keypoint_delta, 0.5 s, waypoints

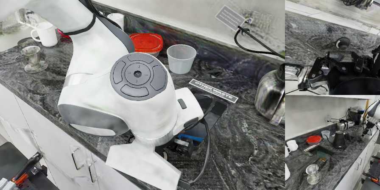R 50 486 362, 17 92 36, -91 0 42, 88. Camera 560, 0 66 75, 100 0 0

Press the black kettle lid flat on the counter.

R496448509509496501504497510
